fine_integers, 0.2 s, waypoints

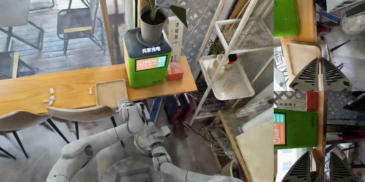R 507 -120 49, 95 8 -29, -29 -2 -96, 66. L 567 11 51, 51 14 -85, -86 1 -51, 9. Camera 47 7 1182, 47 -8 -88, -17 -99 0
50684,-12011,4906,-14666,13561,-9949,6642,56728,1143,5057,-18903,18368,-3856,917

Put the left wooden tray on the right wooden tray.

50673,-12025,4924,-14783,13618,-9867,6778,56352,828,4857,-18910,18511,-3805,2054
